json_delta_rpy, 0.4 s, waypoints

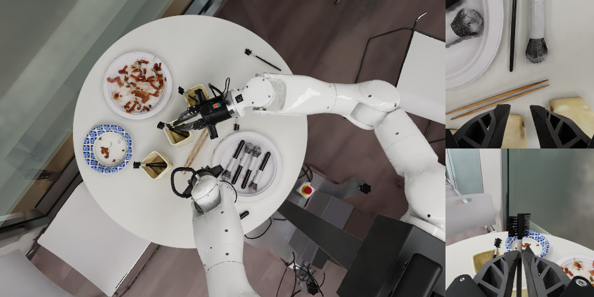R 631 -66 269, 65 71 -28, 74 -67 3, 1. L 516 34 109, 29 -12 -95, 40 92 1, 19. Camera 457 -30 1112, 3 -5 -100, -87 -49 0

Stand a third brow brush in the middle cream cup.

{"right": {"position": {"x": 21.2, "y": 11.6, "z": 14.3}, "rotation": {"roll": 6.2, "pitch": 3.2, "yaw": -6.9}, "grip": 0.00}, "left": {"position": {"x": -7.7, "y": -3.2, "z": -10.0}, "rotation": {"roll": 0.1, "pitch": 1.7, "yaw": -2.3}, "grip": 0.25}}
